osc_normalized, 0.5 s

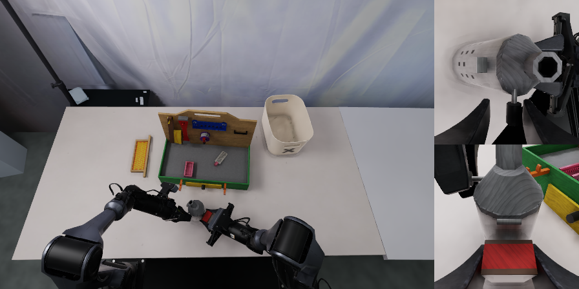R 186 17 62, 46 75 -48, 85 -53 -1, 40. L 181 95 105, -13 -70 -70, -37 -63 69, 32. Camera -7 -1 988, 48 -3 -88, -2 -100 2

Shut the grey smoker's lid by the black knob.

[0.000, 0.000, 0.000, 0.000, 0.000, 0.000, 1.00, 0.006, 0.022, 0.012, 0.000, 0.000, 0.000, 0.32]
